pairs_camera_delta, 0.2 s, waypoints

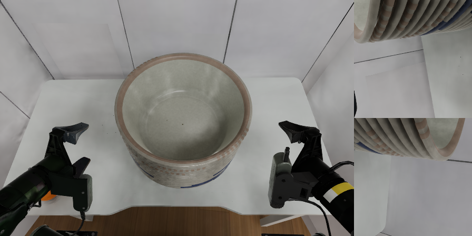R 234 58 500, -24 -51 83, -12 -83 -55, 99. L -224 65 535, 29 -44 85, -17 85 50, 99. Camera 804, -1 -51 -86

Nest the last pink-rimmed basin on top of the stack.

R: position x=+4 y=+8 z=+11 rotation rx=-3.5 ry=+1.5 rz=-0.2 grip=+1 | L: grip=+1
